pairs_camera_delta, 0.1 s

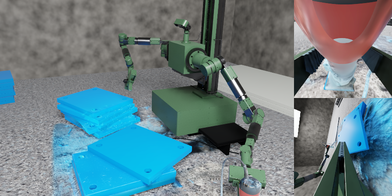R -125 -65 1922, 3 67 -74, -38 70 61, 0. L 426 427 1095, -26 59 -77, -96 -10 25, 64. Camera 965, 0 -94 -34

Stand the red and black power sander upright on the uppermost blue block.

R: position x=+0 y=+0 z=+0 | L: position x=+0 y=-11 z=-3 rotation rx=-0.5 ry=+0.2 rz=+0.3 grip=-41
